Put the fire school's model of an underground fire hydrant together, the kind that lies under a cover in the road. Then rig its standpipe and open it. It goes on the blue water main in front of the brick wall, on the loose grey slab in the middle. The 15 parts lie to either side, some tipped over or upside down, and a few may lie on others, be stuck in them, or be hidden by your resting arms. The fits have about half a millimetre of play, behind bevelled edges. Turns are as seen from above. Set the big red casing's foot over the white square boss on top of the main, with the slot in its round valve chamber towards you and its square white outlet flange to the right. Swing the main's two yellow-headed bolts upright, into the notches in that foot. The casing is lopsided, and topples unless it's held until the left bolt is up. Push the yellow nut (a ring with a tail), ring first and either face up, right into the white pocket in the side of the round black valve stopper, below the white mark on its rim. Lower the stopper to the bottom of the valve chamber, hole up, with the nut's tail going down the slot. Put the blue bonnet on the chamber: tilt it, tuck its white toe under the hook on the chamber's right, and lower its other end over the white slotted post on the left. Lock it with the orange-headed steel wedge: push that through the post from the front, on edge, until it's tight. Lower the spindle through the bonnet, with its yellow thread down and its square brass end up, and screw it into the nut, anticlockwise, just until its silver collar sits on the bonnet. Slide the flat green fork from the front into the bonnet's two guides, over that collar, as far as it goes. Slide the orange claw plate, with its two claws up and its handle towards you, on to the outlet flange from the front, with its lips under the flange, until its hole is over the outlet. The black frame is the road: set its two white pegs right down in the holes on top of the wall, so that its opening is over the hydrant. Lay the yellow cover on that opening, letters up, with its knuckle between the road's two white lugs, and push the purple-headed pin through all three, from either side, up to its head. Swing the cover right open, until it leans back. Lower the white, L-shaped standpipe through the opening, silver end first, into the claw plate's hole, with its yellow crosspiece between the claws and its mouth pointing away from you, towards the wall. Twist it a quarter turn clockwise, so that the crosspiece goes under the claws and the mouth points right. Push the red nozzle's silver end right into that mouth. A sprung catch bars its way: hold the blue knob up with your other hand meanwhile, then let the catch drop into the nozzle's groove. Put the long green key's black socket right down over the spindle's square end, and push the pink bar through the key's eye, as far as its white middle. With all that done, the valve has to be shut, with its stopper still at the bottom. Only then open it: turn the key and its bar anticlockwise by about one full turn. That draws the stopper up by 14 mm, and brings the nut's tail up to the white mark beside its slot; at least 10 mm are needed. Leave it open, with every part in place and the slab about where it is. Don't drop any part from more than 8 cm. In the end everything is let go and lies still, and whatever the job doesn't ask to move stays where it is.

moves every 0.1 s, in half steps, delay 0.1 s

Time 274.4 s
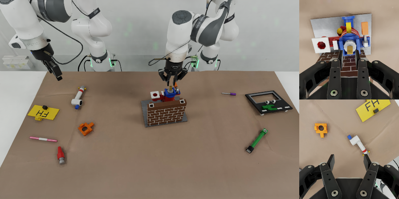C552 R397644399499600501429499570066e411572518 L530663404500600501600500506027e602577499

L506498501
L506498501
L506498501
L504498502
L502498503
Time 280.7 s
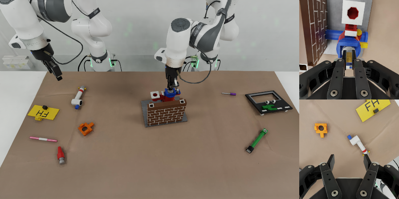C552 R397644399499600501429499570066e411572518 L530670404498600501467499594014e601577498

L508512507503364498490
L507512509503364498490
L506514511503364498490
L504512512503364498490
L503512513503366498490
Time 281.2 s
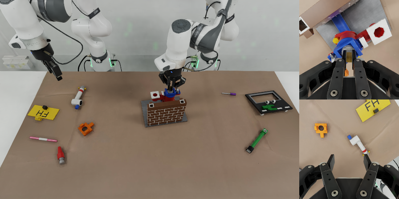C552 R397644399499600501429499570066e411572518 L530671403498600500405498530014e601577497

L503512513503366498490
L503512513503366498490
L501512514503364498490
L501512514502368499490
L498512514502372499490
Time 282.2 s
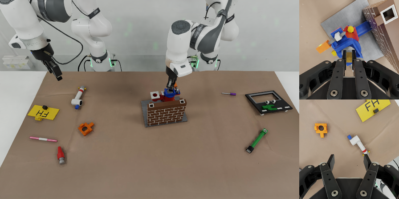C552 R397644399499600501429499570066e411572518 L532671403500600501464501407014e601577497

L493510511
L493510511
L493510511
L493510511
L493510511
L498506507500498500490
L501500502
L501500502500500500518
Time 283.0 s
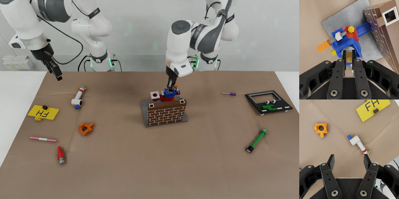C552 R397644399499600501429499570066e411572518 L532671403500600501467501406014e601577497

L501500502500500500518
L501500502500500500518
L501500502500500500509
L498496504
L498492504
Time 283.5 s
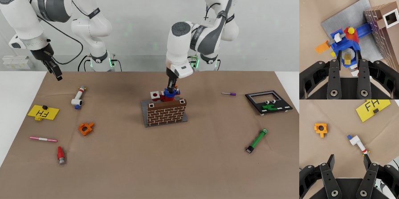C552 R397644399499600501429499570066e411572518 L532673403501600501467501406032e601578497

L498490504
L498492504
L501494504
L504494505
L504496505
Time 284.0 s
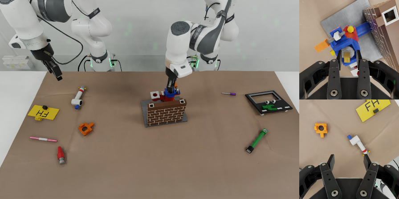C552 R397644399499600501429499570066e411572518 L531672403501600501467501406032e601578497

L504470505
L504444505
L515404506
L525376506
L576388506500496497500
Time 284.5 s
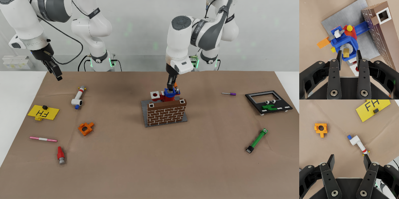C552 R397644399499600501429499570066e411572518 L532664402500600500467500406032e602577498

L625414506499494496500
L666460506497492492500
L688494509497492490500
L695522517497490490506
L692534524496490488506
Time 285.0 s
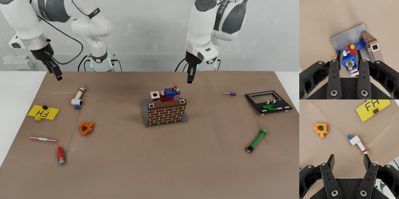C552 R397644399499600501429499570066e411572518 L555651400505600498475499403032e609575506

L688540525494488489505
L684542523491488489500
L681544522489486489500
L680546521489486489500
L678546522487486490500
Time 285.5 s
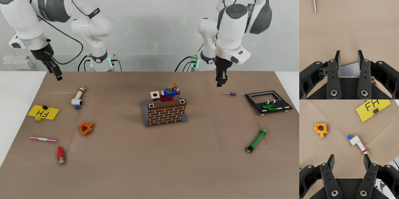C552 R397644399499600501429499570066e411572518 L591657400514599496489497401038e617573516

L677548521487486490500
L676550519487488490500
L674550520489488489500
L670554518489488489500
L669556517489490489500
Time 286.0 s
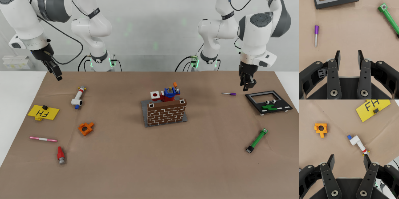C552 R397644399499600501429499570066e411572518 L626666400523597491502490400038e621574522

L664564513490492490500
L661572510491494492500
L639584505495496494500
L618596498498498494500
L582600491
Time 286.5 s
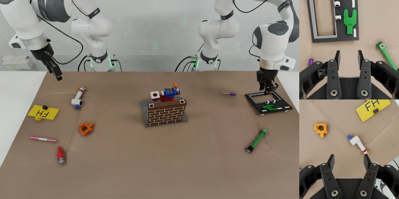C552 R397644399499600501429499570066e411572518 L656677401529595486511482402038e622574521

L556598487503504498500
L536586487503506498500
L530572489503506498500
L522548495503506498500
L518526501503506498500
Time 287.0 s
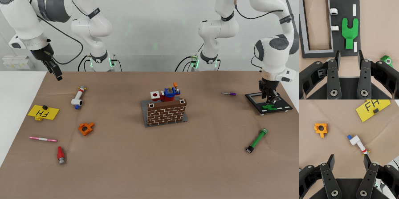C552 R397644399499600501429499570066e411572518 L665692399529595486511482402038e622574510

L514512502502506499500
L514504502
L514504502
L512504503
L510504503
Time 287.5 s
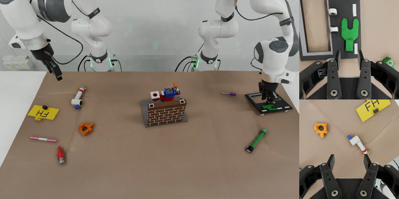C552 R397644399499600501429499570066e411572518 L666694399529595486510482402038e622574508

L504506502
L498506501
L496506501
L496506501
hold
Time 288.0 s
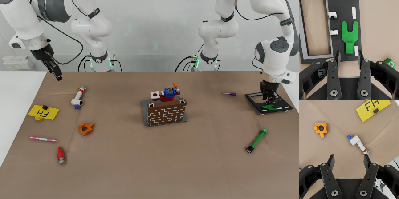C552 R397644399499600501429499570066e411572518 L667694399530594486509483402038e622574507

hold
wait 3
L502512496
L505524493
L508536491
L511546489
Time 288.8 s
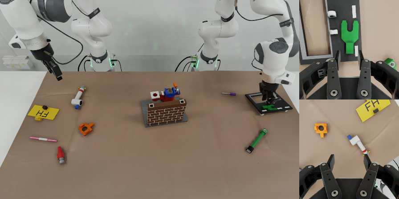C552 R397644399499600501429499570066e411572518 L667696399529594485508482402038e622575506

L511544489
L513540490
L513534490
L515528490
L514518492
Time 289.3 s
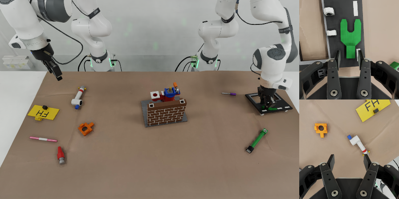C552 R397644399499600501429499570066e411572518 L668704398529595486507483402038e622576499

L511508491
L511502491
L508496491
L508496491
L508496491
L508496491499496498462
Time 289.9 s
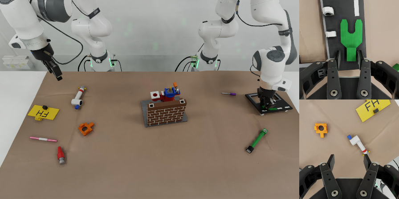C552 R397644399499600501429499570066e411572518 L669706398529595486508483402038e623576497

L505498493500498497462
L501500494502498499465
L498502497502498499480
L497502500502498499482
L496502501502498499482
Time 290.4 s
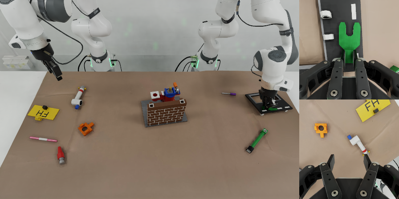C552 R397644399499600501429499570066e411572518 L670705397529594485508482402018e623576497

L497502502502500499482
L497504502
L498504504
L498504504
L498504504
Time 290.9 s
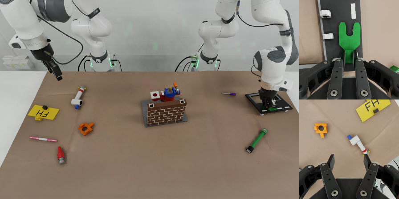C552 R397644399499600501429499570066e411572518 L670705396530594486508482402018e622576497

L498504504
L498504504
L498504504
L498504504
L498504504
L498504504
L498504504
L498502504
L500476503
L500450503
L485408507
L469368506497502502490
L420354525498514504490
L377358544498524507490
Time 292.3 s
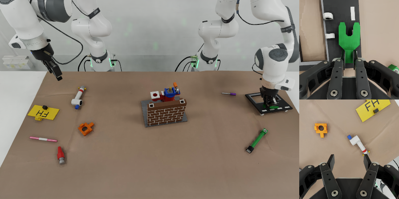C552 R397644399499600501429499570066e411572518 L668698397532594489509486401018e622576501

L339386564501538507490
L321414580502546509490
L316438590505554509490
L317450594505558509490
L318458593505564509490
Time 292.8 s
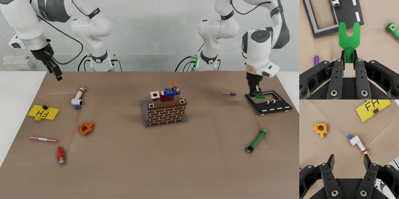C552 R397644399499600501429499570066e411572518 L640683405530595487487490401018e621574522

L320460592505566509490
L321464590505570509490
L323464589506570508490
L323466589505572506490
L325468588505572506490
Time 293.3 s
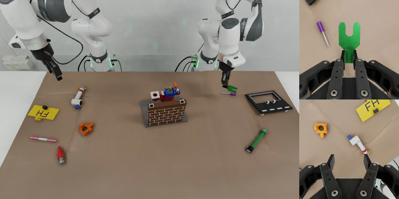C552 R397644399499600501429499570066e411572518 L606680418523596482450496414018e624576537

L326472587502572506490
L329472584502572506490
L331474583504570505490
L331474580502568503490
L331472573502564503490
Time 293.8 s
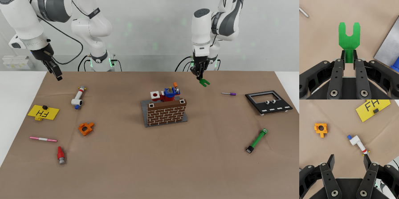C552 R397644399499600501429499570066e411572518 L572679432515596477418499442018e627577539

L323470563502560503490
L318472550502556503490
L309478539504552502490
L323484505504540502490
L339488474507530502490
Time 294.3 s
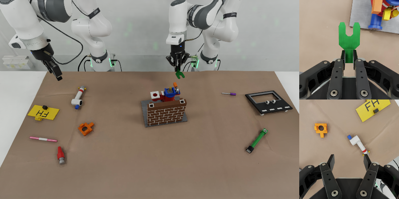C552 R397644399499600501429499570066e411572518 L542675444508596472404500473018e624576534

L393490439508520504490
L439490416505514503490
L476488412502510503490
L495484417500508503490
L500478442498508504490
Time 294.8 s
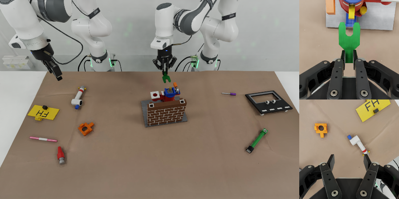C552 R397644399499600501429499570066e411572518 L526676436506597475402501480018e612573521

L497476461497508502490
L494476477495510504490
L495476481495510504490
L496478482495510504490
L496478482497508502490
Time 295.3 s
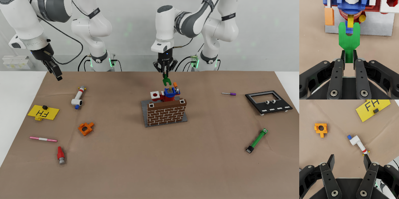C552 R397644399499600501429499570066e411572518 L526676431506597476402501480018e610574519

L499480486497506502490
L501484492
L500490500
L501494504
L501496507
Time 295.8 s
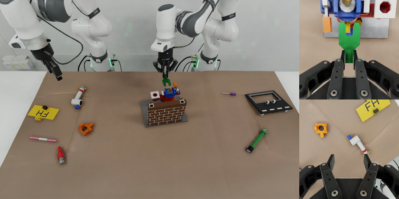C552 R397644399499600501429499570066e411572518 L526674429504596474401500483018e610574519

L503496508
L504496505
L504498505
L505500506
L505502506
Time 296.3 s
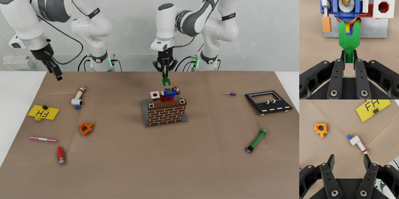C552 R397644399499600501429499570066e411572518 L525673429504596473401499484018e610574519

L505504506
L505504506
L504504505
L502502506
hold
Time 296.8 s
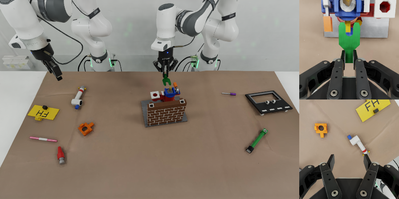C552 R397644399499600501429499570066e411572518 L526673429504596474401500484018e611574519

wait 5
L500502497499502498490
L500504497
L500504497
L500504497
L501502492
L500502487
L500502484
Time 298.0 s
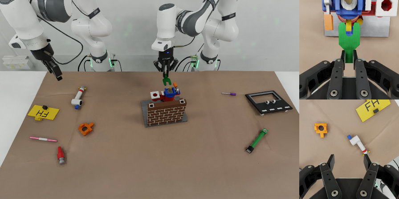C552 R397644399499600501429499570066e411572518 L526674430504596474401500483018e611573520

L501502482
L500502477
L499502476
L495502478
L495502481
